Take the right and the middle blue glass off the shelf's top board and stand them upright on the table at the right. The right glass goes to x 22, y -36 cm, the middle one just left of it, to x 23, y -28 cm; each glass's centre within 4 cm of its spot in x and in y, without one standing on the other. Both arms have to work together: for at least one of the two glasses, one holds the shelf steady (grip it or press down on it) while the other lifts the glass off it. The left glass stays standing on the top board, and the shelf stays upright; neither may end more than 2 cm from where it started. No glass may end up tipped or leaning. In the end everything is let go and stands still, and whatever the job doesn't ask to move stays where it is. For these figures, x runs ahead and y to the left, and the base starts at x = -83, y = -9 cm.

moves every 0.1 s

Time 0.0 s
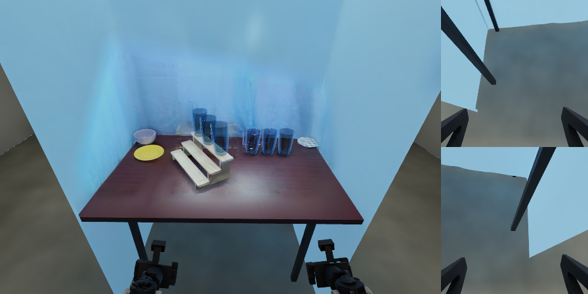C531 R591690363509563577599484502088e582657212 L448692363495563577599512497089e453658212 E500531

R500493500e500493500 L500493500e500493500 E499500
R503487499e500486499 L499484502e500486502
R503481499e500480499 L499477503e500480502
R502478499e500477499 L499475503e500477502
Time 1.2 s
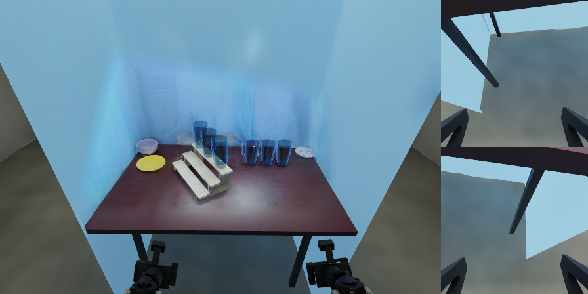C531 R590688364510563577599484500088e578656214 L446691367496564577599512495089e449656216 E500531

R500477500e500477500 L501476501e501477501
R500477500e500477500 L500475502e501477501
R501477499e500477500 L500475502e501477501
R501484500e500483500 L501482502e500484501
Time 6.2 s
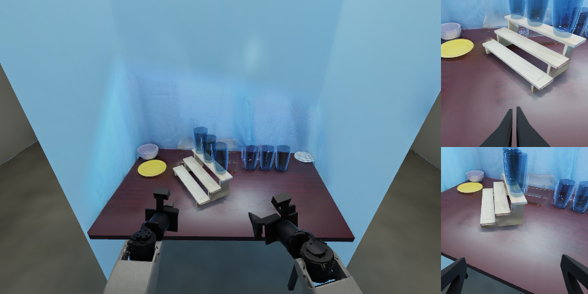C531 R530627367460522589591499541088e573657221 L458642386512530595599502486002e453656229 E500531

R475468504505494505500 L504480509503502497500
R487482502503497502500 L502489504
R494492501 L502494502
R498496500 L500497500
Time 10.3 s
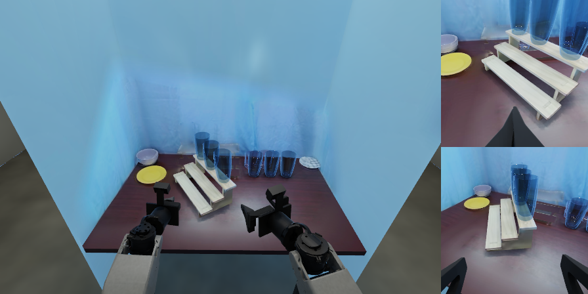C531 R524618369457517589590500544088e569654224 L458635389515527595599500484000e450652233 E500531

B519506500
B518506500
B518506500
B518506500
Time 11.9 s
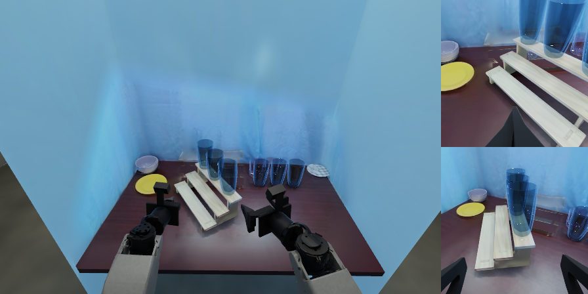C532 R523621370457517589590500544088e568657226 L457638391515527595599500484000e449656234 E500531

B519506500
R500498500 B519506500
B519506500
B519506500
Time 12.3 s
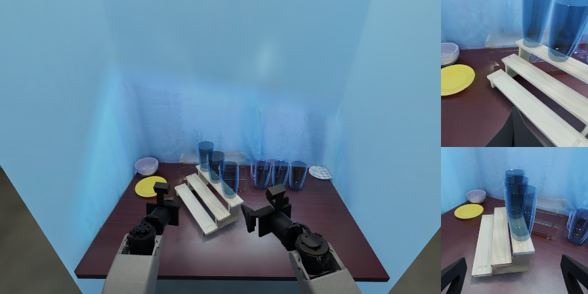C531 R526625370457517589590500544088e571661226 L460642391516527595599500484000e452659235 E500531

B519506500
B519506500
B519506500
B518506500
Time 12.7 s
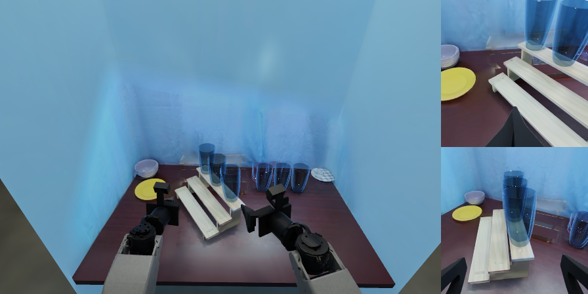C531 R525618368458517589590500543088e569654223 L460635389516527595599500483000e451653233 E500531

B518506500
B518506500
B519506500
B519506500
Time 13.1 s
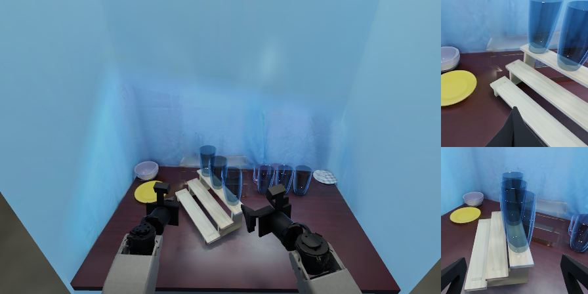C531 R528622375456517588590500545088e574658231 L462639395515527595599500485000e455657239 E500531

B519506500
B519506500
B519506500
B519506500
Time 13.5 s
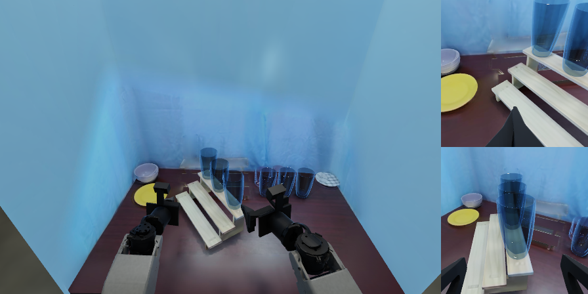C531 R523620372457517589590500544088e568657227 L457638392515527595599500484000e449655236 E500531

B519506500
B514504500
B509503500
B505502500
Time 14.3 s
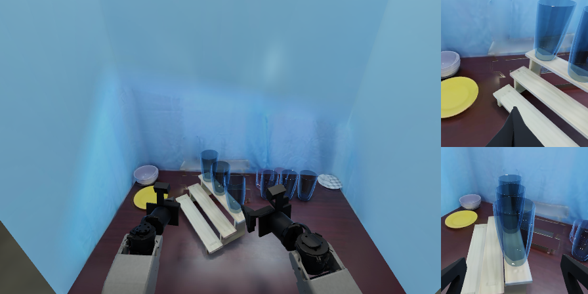C531 R530621371456517588590500544088e576657226 L463638390515527595599500485000e457655234 E500533

E500569
E500530
hold
hold
R499499502 L503507510497500501500
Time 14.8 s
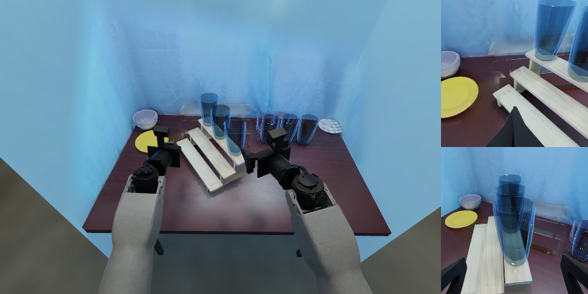C546 R525621368457517589590500543088e570657223 L460639388516527595599500484000e451655233 E500545

R498499504499500500500 L505515519493500502500
R496500507498501499500 L507525534487500503500
R495499509497501499500 L511528542485500503500
R493500510497501499500 L510529548484500503500
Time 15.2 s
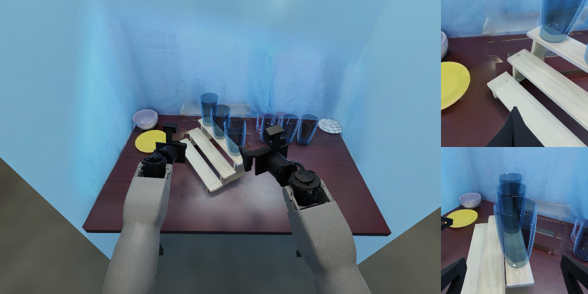C546 R524621370458520588590500543088e568657226 L462651400515545588599500483000e452651246 E500545

R494500511497501499500 L509529548484499503500
R493500512497501499500 L510534546485500503500
R493501513497502499500 L511536544486500503500
R494500512497502498500 L508535528491500502500
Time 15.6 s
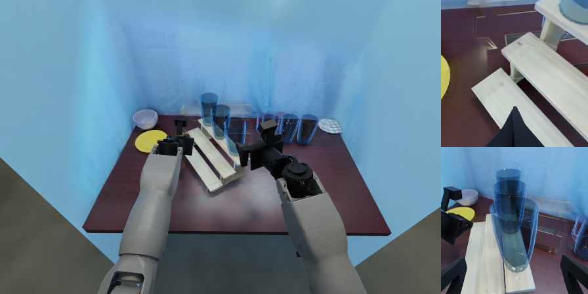C546 R522622374460524588591501541088e566656230 L465666416513562578599500484000e455644264 E500545

R494500511497501499500e501495515 L503531514497500501500
R495499509e504496513 L501524501
R496499509498501499500 L500524495
R499501507 L500518495
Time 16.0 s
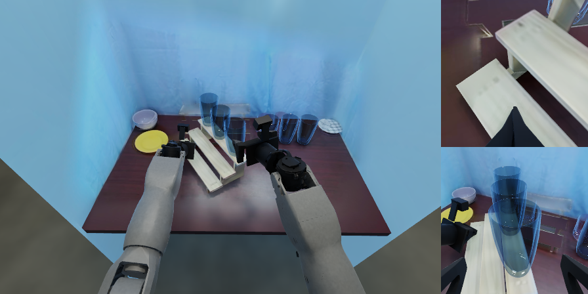C546 R520622377461527588591501540088e566655234 L465675417513563576599500484000e456642267 E500545

R497500505 L501514497
R498498503 L501511497
R499499502e504498504 L501508497
Re504498503 L501507496
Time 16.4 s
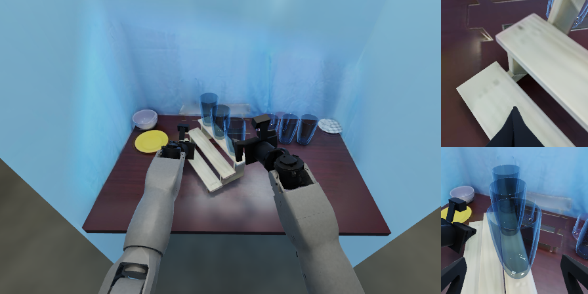C546 R519623378461528588592501540088e565655236 L465675418513561578599500484000e456642266 E500545

L501507496
L501508496
L501508496
L501507496
L501508496
L501508496
L501508496
L501508496
L501508496
L501508496
L501508496
L501508496
L501508496
L501508496
L501508496
L501507496
L501507496
L501507496
L501507496
L501507496
L501507496
L501507496
R497503508497500499500 L501507496
R495507517495500498500 L501507496
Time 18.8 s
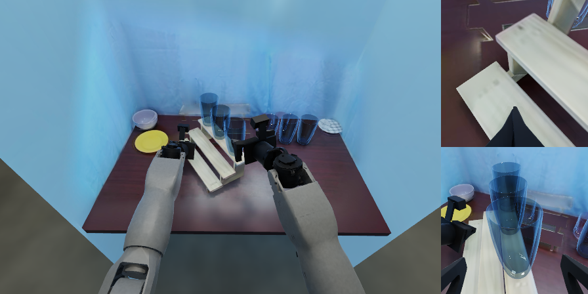C546 R519624379462529588592501540088e566655237 L465675418513561578599500484000e456642266 E500545

R491509527494500497500 L501507496
R487508533494500497500 L501507496
R484506532495499498500 L501507496
R485504529496500498500e497486531 L501507496
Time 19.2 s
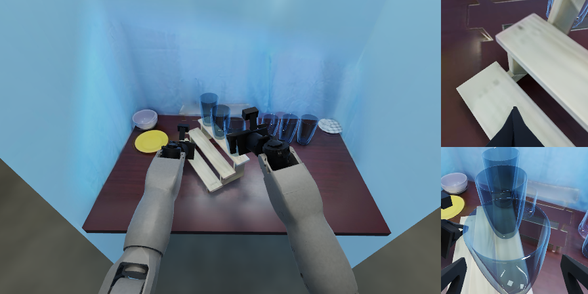C546 R515630392463539584592501540088e563650249 L465675418513561578599500484000e456642266 E500545

R489502523e501488524 L501507496
R490500518 L501506497
R497499510501500500460 L501507497
R499499503500500500460 L500506496
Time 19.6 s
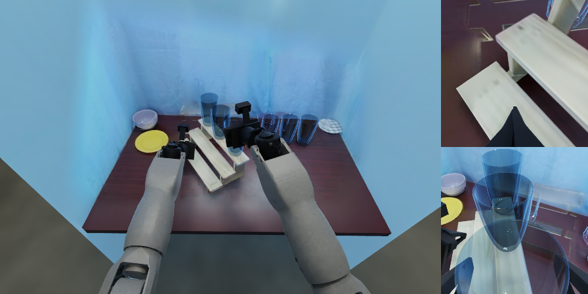C546 R511630398463540584592500540074e563647256 L465675418513561578599500484000e457642266 E500545

R500500500500500500460 L500506496
R499499499500500501460 L500507496
R499499499500500501460 L500506497
R500499499500500500460 L500506496
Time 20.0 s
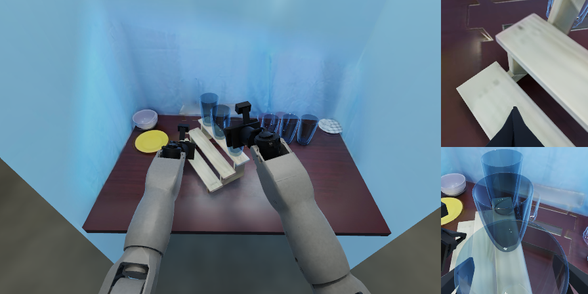C546 R511630398463540584592500540073e563647256 L465675418513561578599500484000e457642266 E500545

R501494499 L500507496
R501489499 L500507496
R500480499 L500507496
R501471499e507493511 L500506497
R500467500e509493512 L500506496
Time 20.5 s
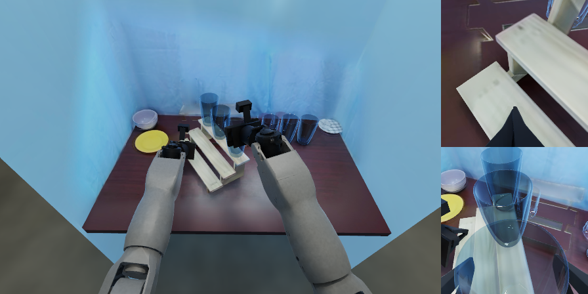C546 R512628396464543582592502540073e563647257 L465675418513561578599500484000e457642266 E500545

R500464502503499501490 L501506496
R500474502 L500507496
R500484502 L500507496
R499489501 L500506496
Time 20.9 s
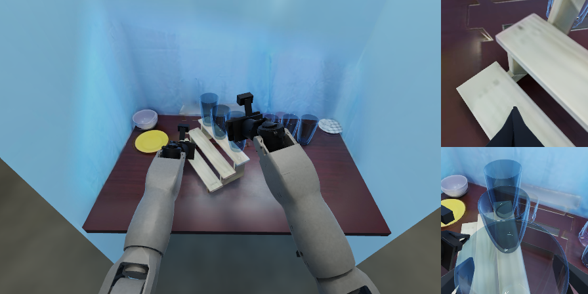C546 R512623397463543583592501540073e565646259 L465675418513561578599500484000e457642266 E500545

R499490501 L500506497
R499491501 L500507496
R499492501 L500507496
R499494501 L500506497
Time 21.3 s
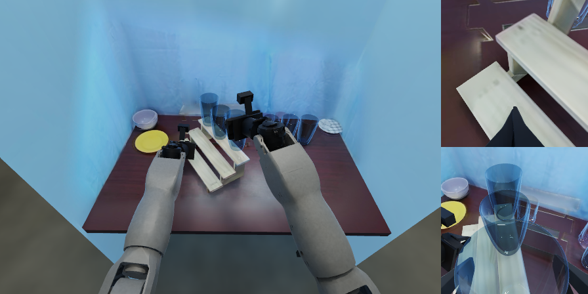C546 R512621397463542583592501540073e565646259 L465675418513561578599500484000e457642266 E500545

R500497500 L501506496
R500498500 L500506496
L500507496
L500506496
L500506497
R512499502500502500490 L500506497
R524498505500504500490 L500506496
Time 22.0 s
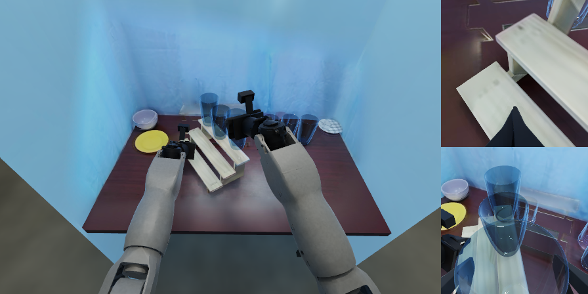C546 R513620397463541583592501540073e565646260 L465675418513561578599500484000e457642266 E500545

R543499508500506499490 L500506496
R554501510500507499490 L500507496
R562502511500508499490 L500507496
R562502511499509499490 L500507496
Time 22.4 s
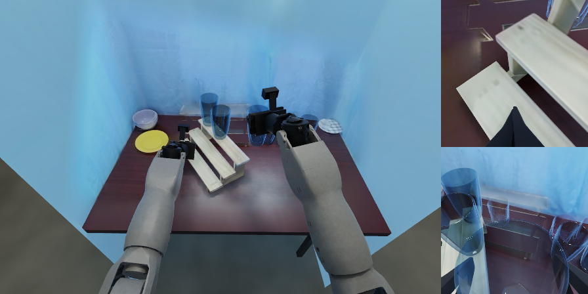C546 R535619402472540587595501530073e572645259 L465675418513561578599500484000e457642266 E500545

R558501510499508499490e528496501 L500507496
R557501510499508499490e529495502 L500506496
R559501511500508499490 L500506496
R563500513500509499490 L500506496
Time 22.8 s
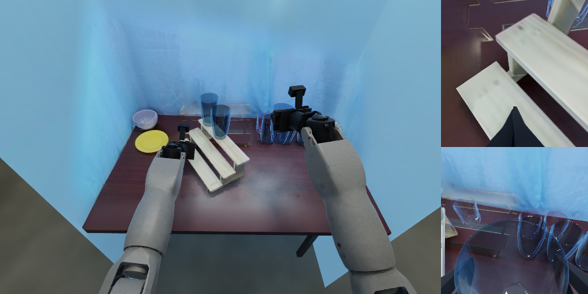C546 R557620405482541589598502519073e581644260 L465675418513561578599500484000e457642266 E500545

R562499512500508499490 L500507496
R559500512500508499490 L500506497
R560504512500508499490 L500506496
R559509512500508499490e525491502 L500506496
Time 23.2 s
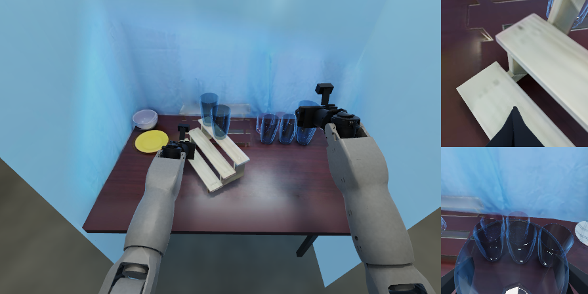C546 R577620410491540591600501509073e587643261 L465675418513561578599500484000e457642266 E500545

R554521510499508499490e524494498 L500506496
R552530509499508499490 L500506496
R539544506499506499490 L500507496
R524556502499504499490 L500506496
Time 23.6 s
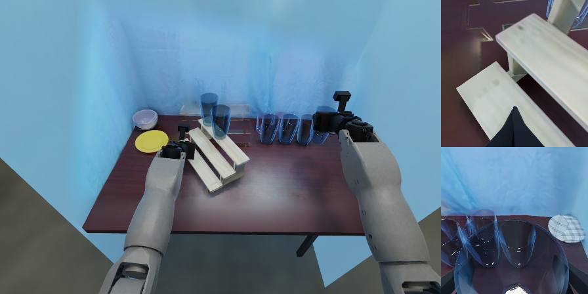C546 R598631414501539592600501498073e594642260 L465675418513561578599500484000e457642266 E500545

R512563500498503499490 L500506496
R506566498497502500490 L500506496
R502553498 L500507496
R502537499 L500507496
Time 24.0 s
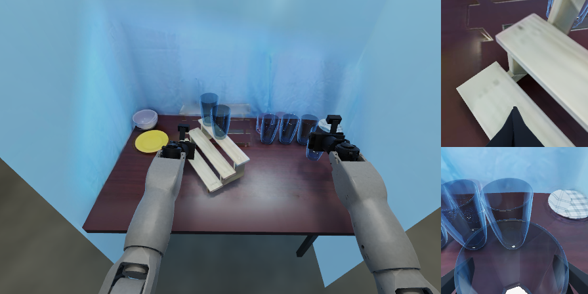C546 R600653413503542591600501496073e592644256 L465675418513561578599500484000e457642266 E500545

R501521500 L500506497
R502514500 L500506497
R501513499 L500506497
R501515499 L500506497
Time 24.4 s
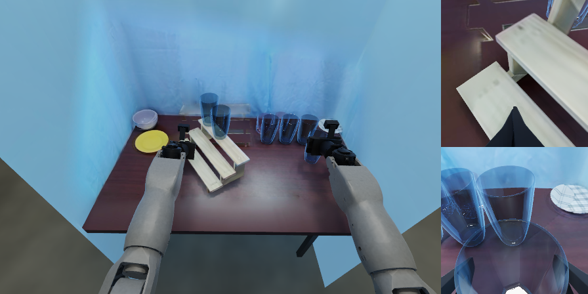C546 R600659414503540592600502496073e592645256 L465675418513561578599500484000e457642266 E500545

R501511499 L500506497
R501510497 L500506496
R501507497 L500506497
R502507497 L500506497
R502508497 L500506497
R501508497 L500506497
R501506498 L500506497
R501505498 L500506497
R501503499 L500506497
R500503499 L500506497
R500502499 L500506497
R500502499 L500506497
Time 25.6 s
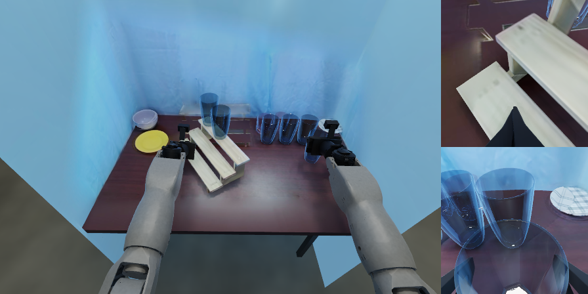C546 R600659415503539592600501496073e592644256 L465675418513561578599500484000e457642266 E500545

R500502499 L500506497
R500502499 L500506497
L500506497
R500501499500501500517 L500506497
R500501499500501500517 L500506497
R500501499500501500516 L500506497
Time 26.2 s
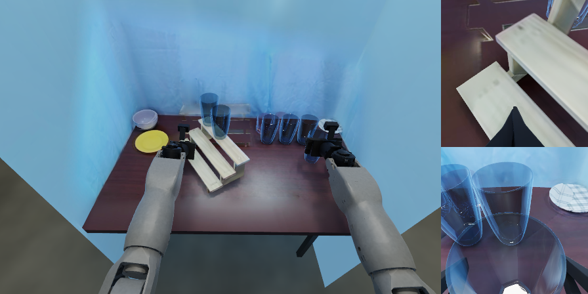C546 R601661414504540592600501496084e591645256 L465675418513561578599500484000e457642266 E500545

R499496500500500500505 L500506497
R499491502 L500506497
R500492502 L500506497
R499493502 L500506497
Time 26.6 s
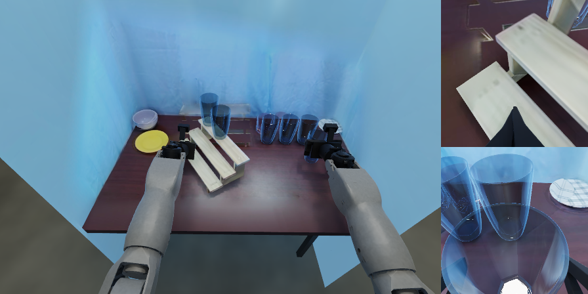C546 R601663413504541591600501495087e591645255 L465675418513561578599500484000e457642266 E500545

R500486493502500500500 L500506497
R500478484 L500506497
R497470473503500500500 L500506497
R499472465503500500500 L500506497
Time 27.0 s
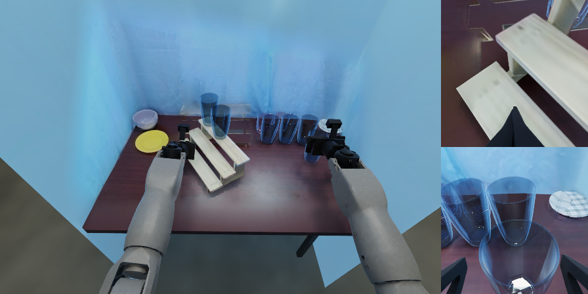C546 R598652408503537593600501496087e592647250 L466675418513561578599500484000e457642266 E500545

R485474467502498500500 L500506497
R470475474502495500500 L500506497
R454480487502493500500 L500506497
R442483496502491501500 L500506496
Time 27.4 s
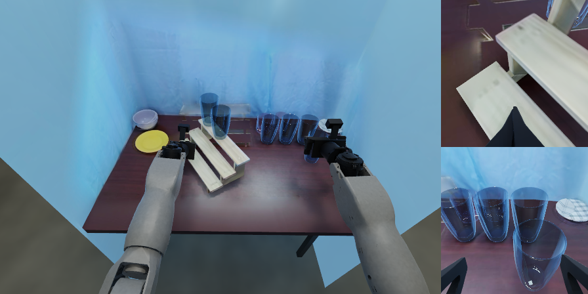C546 R587643399498534594600500502087e592650242 L466675418513561578599500484000e457642267 E500545

R438486500501491501500 L500506497
R441485501501491501500 L500506497
R444484501501491500500 L500506497
R443482502502491500500 L500506497
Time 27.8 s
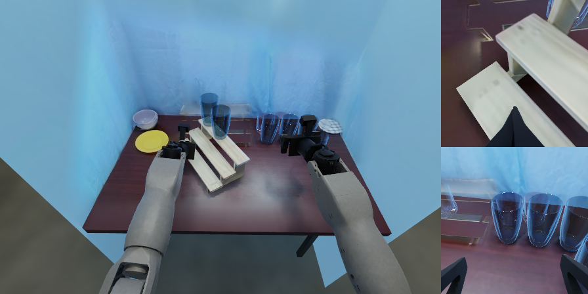C546 R564639399486533593599500515087e586650245 L466675418513561578599500484000e457642266 E500545

R442482502502491501500 L500505497
R442483501502491501500 L500506497
R442483501501491501500 L499506496
R443483501501491501500 L500506497
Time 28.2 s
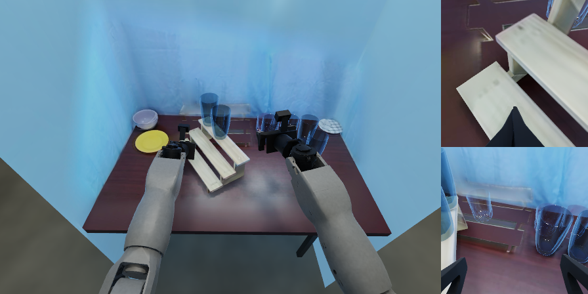C546 R541634399474531591596501527087e580650249 L466675418513561578599500484000e457642266 E500545

R442482502502491501500 L500506497
R442483502502492500500 L500506497
R444485502501492500500 L500506497
R445485502501492501500 L500506497
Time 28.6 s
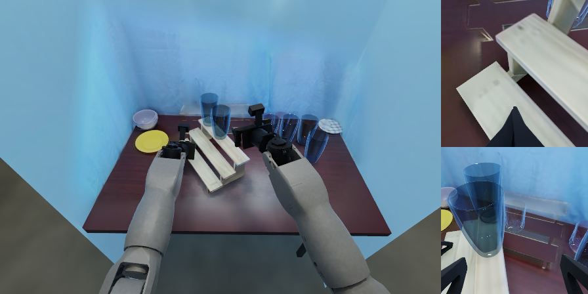C546 R518629400463529588592500538087e573648255 L466675418513561578599500484000e457642266 E500545

R458486502501493501500 L500506497
R469489502501495501500 L500506496
R485494501 L500506496
R496499501 L500506497
